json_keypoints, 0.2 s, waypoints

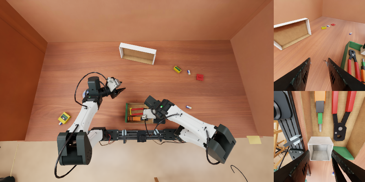R 108 -107 73, -10 -1 -99, 99 -4 -10, 51. L 304 119 146, 45 -78 -43, -87 -50 0, 44. Camera 39 25 878, 30 0 -95, -1 -100 0
{"right": {"points": [120.1, -105.8, 192.6, 72.7, -105.9, 76.7, 143.5, -108.8, 69.7]}, "left": {"points": [249.5, 212.8, 197.2, 275.9, 103.0, 145.6, 331.1, 134.7, 145.7]}}

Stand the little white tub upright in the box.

{"right": {"points": [116.5, -108.0, 172.5, 90.9, -107.4, 54.2, 121.5, -109.0, 51.6]}, "left": {"points": [249.2, 212.8, 197.0, 276.0, 103.0, 145.8, 331.2, 134.5, 146.4]}}
